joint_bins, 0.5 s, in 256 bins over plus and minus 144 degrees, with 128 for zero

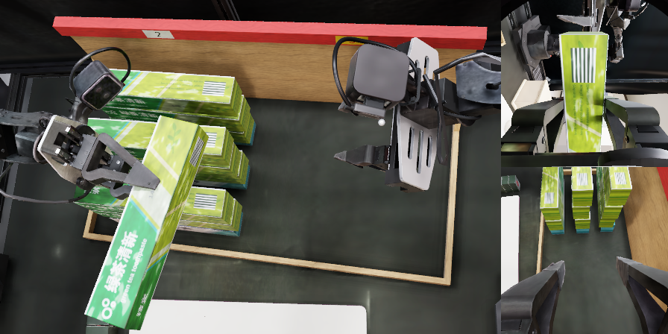R joints -56 -24 39 51 49 -79, 210 -182 244, 8 77 -63, 100 -9 1, 52. L joints 39 1 34 -111 61 41, 136 19 291, -26 -97 -1, 0 -1 100, 33. Camera -17 -214 850, 29 22 -93, 6 -98 -21

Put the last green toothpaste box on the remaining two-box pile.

128 128 128 128 128 128 254 128 128 128 128 128 128 109
